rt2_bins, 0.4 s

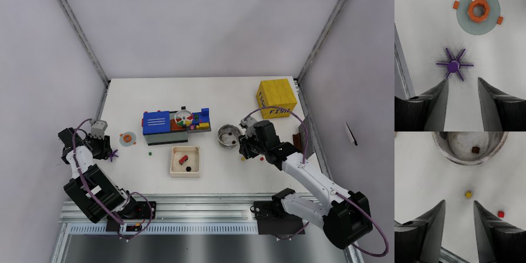R 235 -172 123, 57 39 -73, 51 -86 -6, 36. L 246 439 95, 65 -12 -75, -20 -98 -1, 37. Camera -177 15 966, 51 2 -86, 0 -100 -2

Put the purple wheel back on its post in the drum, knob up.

0 117 124 89 123 136 114 148 134 135 110 127 131 130 136
